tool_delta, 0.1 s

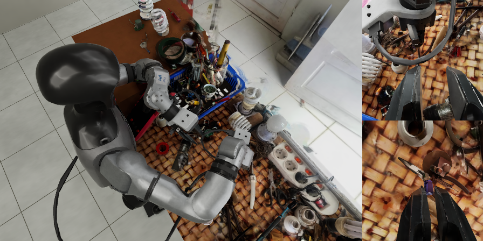R 163 707 187, 7 98 21, 92 2 -38, 8. L 49 602 223, 68 57 -46, -63 14 -76, 25. Camera 778, 0 91 42, 100 0 0

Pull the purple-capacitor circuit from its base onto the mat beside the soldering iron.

R507515506499485494492 L500500500500500500501
